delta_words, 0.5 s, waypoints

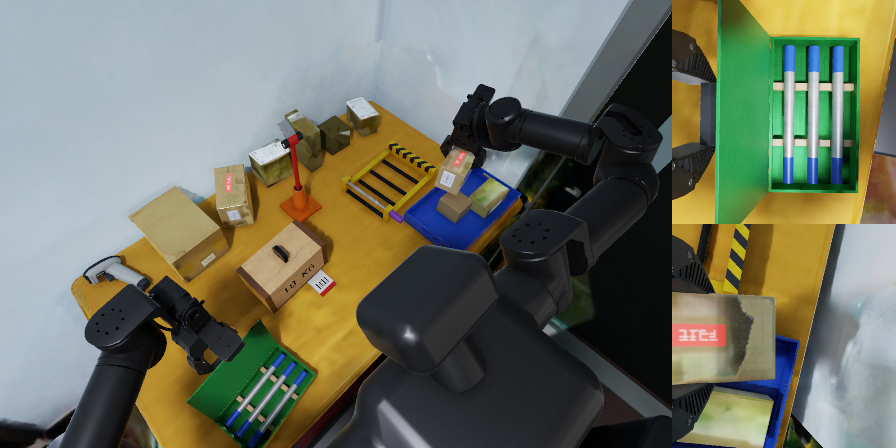R 386 840 813, 18 94 29, 84 0 -54, 76. L -264 870 233, 6 100 -4, -59 1 -81, 56. Camera 1002, 0 83 56, 100 0 0

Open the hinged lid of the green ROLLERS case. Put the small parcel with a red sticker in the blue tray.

R right 55 down 26 away 23 cw 15 close 38 L right 0 tipaway 0 close 7
